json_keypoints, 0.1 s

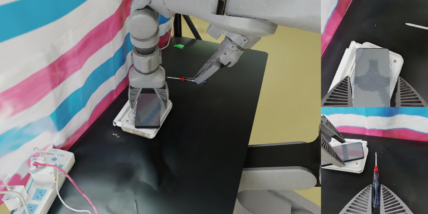R 475 -150 98, 56 9 -82, 15 -99 0, 15. L 597 -8 54, 7 -20 -98, -94 -34 0, 98. Camera 288 672 664, 28 -71 -64, -93 -37 0
{"right": {"points": [407.5, -160.2, 196.8, 472.6, -132.7, 98.3, 477.7, -167.1, 98.2]}, "left": {"points": [588.8, 15.4, 171.1, 541.8, -28.2, 53.6, 653.1, 11.7, 53.8]}}

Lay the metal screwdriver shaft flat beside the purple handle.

{"right": {"points": [408.9, -160.0, 197.9, 475.4, -139.7, 99.6, 478.4, -159.7, 99.5]}, "left": {"points": [587.2, 20.5, 183.1, 539.7, -24.0, 66.0, 651.8, 16.2, 65.8]}}
